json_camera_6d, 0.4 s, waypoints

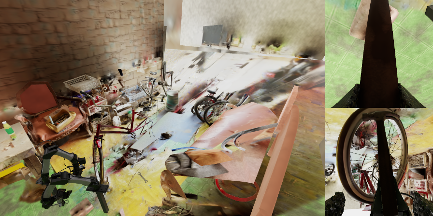R -950 837 1581, 19 9 98, -97 -13 20, 69. L -933 767 1735, 4 98 22, 98 1 -22, 36. Camera 2013, 0 -85 -53
{"right": {"position": [-0.950, 0.837, 1.581], "rotation": [-0.140, 0.988, -0.059, -0.972, -0.126, 0.196], "gripper": 0.069}, "left": {"position": [-0.933, 0.767, 1.735], "rotation": [0.212, -0.221, 0.952, 0.976, 0.009, -0.216], "gripper": 0.036}}

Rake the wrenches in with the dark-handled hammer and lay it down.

{"right": {"position": [-0.950, 0.836, 1.580], "rotation": [-0.104, 0.995, 0.011, -0.978, -0.104, 0.181], "gripper": 0.068}, "left": {"position": [-0.943, 0.764, 1.656], "rotation": [0.185, -0.053, 0.981, 0.981, 0.068, -0.181], "gripper": 0.000}}
